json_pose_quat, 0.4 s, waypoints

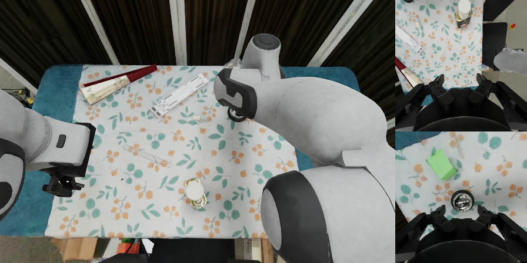R 656 -179 68, 0 -1 -100, -97 23 0, 85. L 336 245 312, 1 -2 -100, -100 1 -1, 85. Camera 230 -17 820, 37 0 -93, 4 -100 1
{"right": {"position": [0.656, -0.179, 0.068], "rotation": [0.001, 0.620, -0.784, 0.003], "gripper": 0.085}, "left": {"position": [0.336, 0.245, 0.312], "rotation": [0.004, 0.704, -0.710, 0.013], "gripper": 0.085}}

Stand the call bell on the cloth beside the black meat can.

{"right": {"position": [0.653, -0.180, 0.030], "rotation": [-0.002, 0.621, -0.784, 0.000]}}
